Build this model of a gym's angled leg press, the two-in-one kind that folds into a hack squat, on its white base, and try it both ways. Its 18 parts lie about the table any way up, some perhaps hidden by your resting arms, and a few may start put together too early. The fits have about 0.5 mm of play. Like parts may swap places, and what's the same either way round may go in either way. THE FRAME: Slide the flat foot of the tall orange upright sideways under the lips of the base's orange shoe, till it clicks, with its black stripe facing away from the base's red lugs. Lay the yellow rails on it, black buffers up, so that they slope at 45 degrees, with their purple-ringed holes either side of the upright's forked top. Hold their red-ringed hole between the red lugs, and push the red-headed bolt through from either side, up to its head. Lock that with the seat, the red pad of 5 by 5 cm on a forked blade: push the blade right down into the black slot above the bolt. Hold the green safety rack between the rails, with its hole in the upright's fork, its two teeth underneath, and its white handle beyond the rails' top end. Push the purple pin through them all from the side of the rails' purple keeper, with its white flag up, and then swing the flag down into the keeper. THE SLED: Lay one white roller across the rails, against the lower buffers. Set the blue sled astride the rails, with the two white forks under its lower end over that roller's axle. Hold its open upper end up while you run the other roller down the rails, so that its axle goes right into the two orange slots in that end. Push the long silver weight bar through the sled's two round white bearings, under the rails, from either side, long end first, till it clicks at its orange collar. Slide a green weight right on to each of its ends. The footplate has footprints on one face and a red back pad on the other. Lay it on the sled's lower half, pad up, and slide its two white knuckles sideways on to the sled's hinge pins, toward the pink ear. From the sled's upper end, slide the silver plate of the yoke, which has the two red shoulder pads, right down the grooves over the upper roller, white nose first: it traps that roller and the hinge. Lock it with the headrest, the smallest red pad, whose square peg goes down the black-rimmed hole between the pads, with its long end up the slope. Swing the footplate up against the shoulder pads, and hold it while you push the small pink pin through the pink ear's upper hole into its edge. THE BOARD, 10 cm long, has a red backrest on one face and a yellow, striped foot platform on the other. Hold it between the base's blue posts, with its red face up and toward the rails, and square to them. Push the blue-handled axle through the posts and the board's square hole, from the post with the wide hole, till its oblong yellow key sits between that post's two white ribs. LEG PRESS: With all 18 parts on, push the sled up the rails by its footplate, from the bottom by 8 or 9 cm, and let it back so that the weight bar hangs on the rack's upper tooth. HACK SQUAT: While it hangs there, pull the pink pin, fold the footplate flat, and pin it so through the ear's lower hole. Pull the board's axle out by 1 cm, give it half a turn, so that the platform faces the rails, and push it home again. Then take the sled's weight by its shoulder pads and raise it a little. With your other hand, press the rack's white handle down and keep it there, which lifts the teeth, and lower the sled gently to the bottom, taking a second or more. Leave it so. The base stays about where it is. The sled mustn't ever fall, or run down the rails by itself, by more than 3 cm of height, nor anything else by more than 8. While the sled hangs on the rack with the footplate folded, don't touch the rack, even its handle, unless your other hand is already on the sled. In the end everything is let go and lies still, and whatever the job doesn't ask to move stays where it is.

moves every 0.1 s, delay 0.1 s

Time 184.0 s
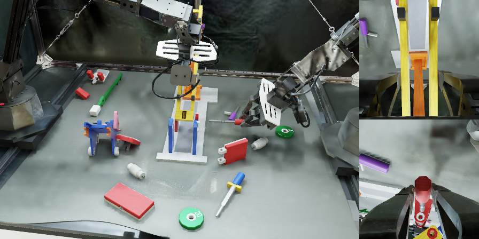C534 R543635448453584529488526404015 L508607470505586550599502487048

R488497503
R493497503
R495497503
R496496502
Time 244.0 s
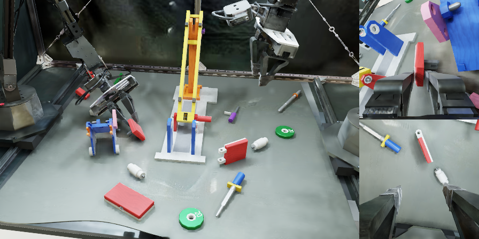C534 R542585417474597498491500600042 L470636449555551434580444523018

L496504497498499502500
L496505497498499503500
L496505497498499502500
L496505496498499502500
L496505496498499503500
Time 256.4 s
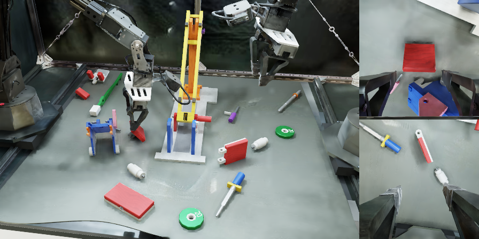C534 R542585417474597498491500600042 L469632446487599498478499597066

L499509500
L499509500
L499508501
L499508501
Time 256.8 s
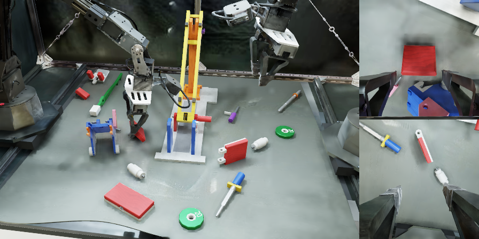C534 R542585417474597498491500600042 L469635446487599498478499597066

L500509501
L499508500
L499508501
L499508501
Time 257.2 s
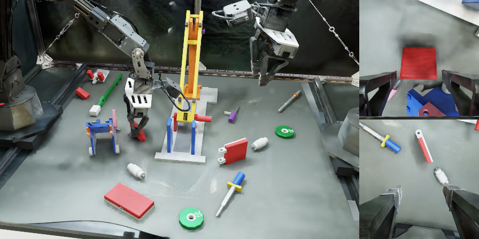C534 R542585417474597498491500600042 L469637446487599498478499598066

L499507501
L499504501
L499502500
L499502501
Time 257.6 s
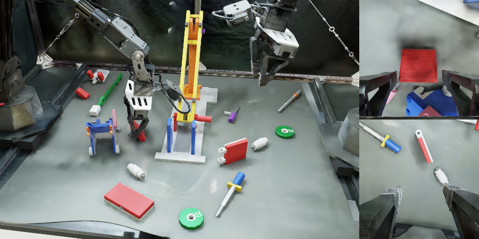C534 R542585417474597498491500600042 L469639446487599498478499598066

L499502501
L499502501
L499502500
L499502501
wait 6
L500500500499500500460
L500500500499500500460
L500500501500500500460
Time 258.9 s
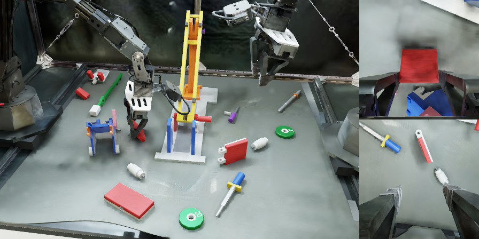C534 R542585417474597498491500600042 L469639446487599498479499598052

L500500500500500500460
L500500500500499500460
L500500500500499500460
hold
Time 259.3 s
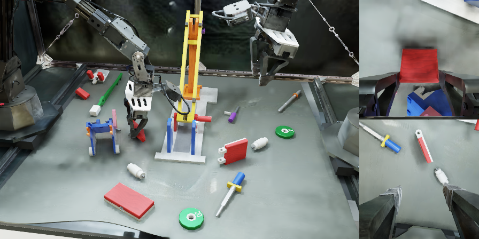C534 R542585417474597498491500600042 L469639446487599498479499598051

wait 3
R511497504504507497525 L500491499
R522494508509515495525 L499483499
R532506516516523498513 L504466498499504499490
R537518523522528502500 L511451497499508497490
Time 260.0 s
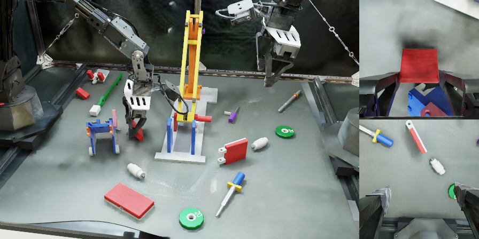C534 R547585420478597508506493600066 L467637446485599498479499598051

R530526531525528509500 L516435496498514496490
R519526535526526515500 L516424495498519495490
R499520535525522524500 L513416494497523495490
R484514533524518529500 L509414494497525495490
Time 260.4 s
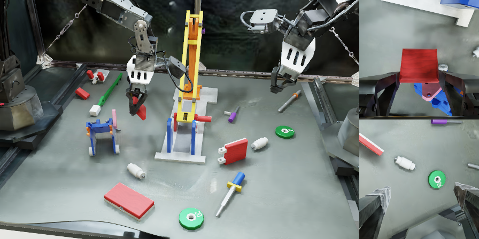C534 R556592430475587543545471585066 L471617445486599498496501600051

R467509524521509534500 L502414495497525495490
R456507515518503536500 L497414496497526495490
R448511498512493535500 L492414497497530495490
R446516486507486532500 L489414498497534494490
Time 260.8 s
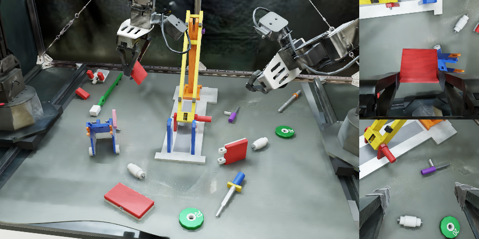C534 R544595438451558565569481569066 L471589445488599499528505596051

R457519480503484522500 L499433496497544493490
R468520478501484513500 L511453493497552493490
R484513486501490505500 L531493490497549494490
R495507495502495501500 L545526488498543495490
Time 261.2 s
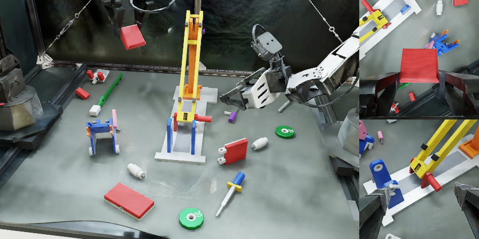C534 R529601431428540556561499579066 L473570443493600500576506565051

R500503500 L550547489499535496490
R501503502 L549554488499530496490
R502503502 L543561490500527497490
R502502502 L539565492500526497490
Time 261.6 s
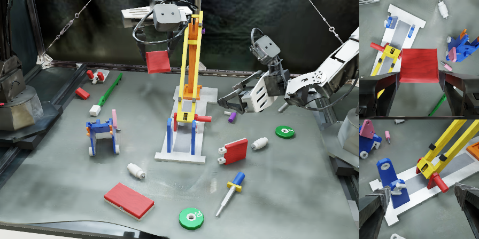C534 R528601430426539554559499581066 L489587440496600501597503526051

R502502502 L533566496500525498490
R502502502 L530565500500523497490
R502502502 L522554508500517498490
R502502502 L515543514499511498490
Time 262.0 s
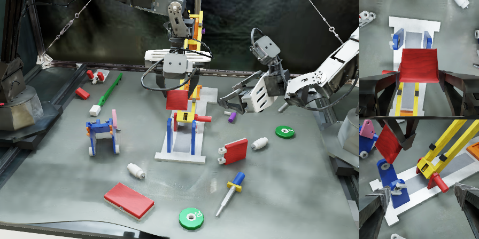C534 R528601430426539554559499581066 L501611439498600501600502495051

R502502502 L508526514499505499490
R502502502 L504517511
R502502502 L502510507
R502502502 L502507506
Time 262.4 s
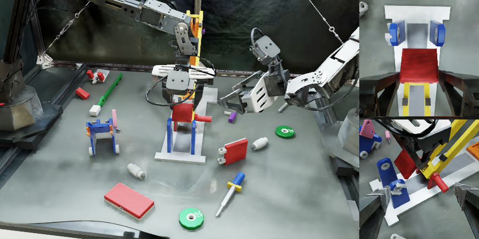C534 R528601430426539554559499581066 L503621444499600501599501488051

R502502502 L502503505
R502502502 L501500503
R502502502 L501497500
R502502502 L501496499
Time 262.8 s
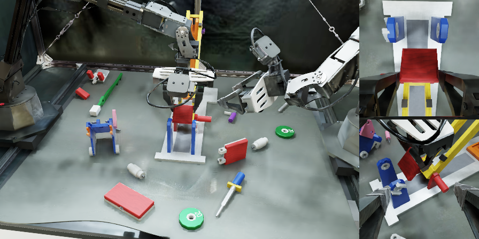C534 R528601430426539554559499581066 L504623445499600501599501488051

R502502502 L501496499
R502502502 L501496499
R502502502 L501496499
R502502502 L501496499
R502502502 L501497499
R502502502 L501497499
R502502502 L501497500
R502502502 L501497500
R502502502 L501497500
R502502502 L501497500
R502502502 L501497500
R502502502 L501497500
R502502502 L501497500
R502502502 L501497500
R502502502 L501497500
R502502502 L501497500
R502502502 L502497500
R502502502 L501497500
R502502502 L501497500
R502502502 L501497500
R502502502 L501497500
R502502502 L502498501
R502502502 L503499502
R502502502 L503499502
R502502502 L502499501
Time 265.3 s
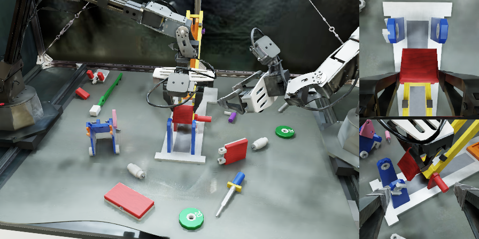C534 R528601430426539554559499581066 L504623445499600501599501488051

R502502502
R502502502
R502502502
R502502502
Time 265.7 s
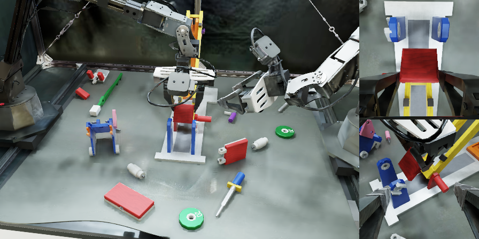C534 R528601430426539554559499581066 L504623445499600500599501488051

R502502502
R502502502
R502502502
R502502502
R502502502
R502502502
R502502502
R502502502
R502502502
R502502502
R502502502
R502502502
R502502502
R502502502
R502502502
R502502502
R502502502
R502502502
R502502502
R502502502 L500502502
R502502502 L500503503
R502502502 L500504505
R502502502 L500506507
R502502502 L499505506
R502502502 L498504504
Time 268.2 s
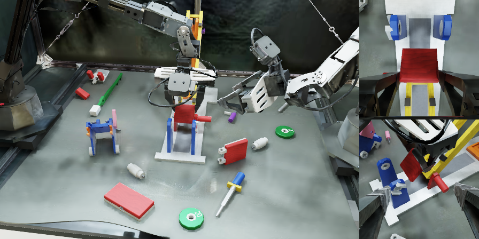C534 R528601430426539554559499581066 L505624446500600500599500487051

R502502502 L498504503
R502502502 L497504502
R502502502 L497503502
R502502502 L497503502
R502502502 L497503502
R502502502 L497503502
R502502502 L498502502
R502502502 L498502502
R502502502 L498502502
R502502502 L498502502
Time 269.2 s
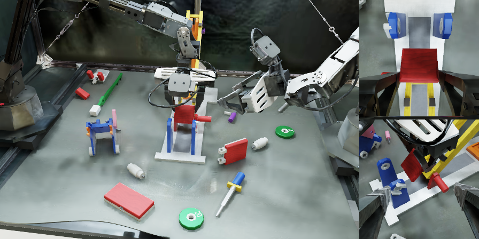C534 R528601430426539554559499581066 L505624447500600500599500487051

R502502502
R502502502
R502502502
R502502502
R502502502
R502502502
R502502502
R502502502
R502502502
R502502502
R502502502
R502502502
R502502502
R502502502 L501501502500499499490
R502502502 L501503504
